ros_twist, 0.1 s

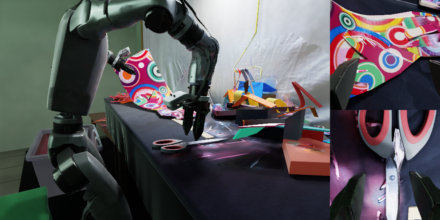R 245 -248 36, -14 -1 -99, 0 100 -1, 48. L 207 308 176, 81 -25 -53, -24 -97 10, 79. Camera -11 -749 220, 33 92 -21, 94 -34 0

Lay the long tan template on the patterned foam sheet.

right_twist: {linear: {x: 0.026, y: 0.044, z: 0.020}, angular: {x: 0.05, y: 0.06, z: -0.59}}
right_gripper: {position: 0.050}
left_twist: {linear: {x: -0.066, y: 0.056, z: -0.038}, angular: {x: -0.22, y: -0.18, z: 0.16}}
left_gripper: {position: 0.069}
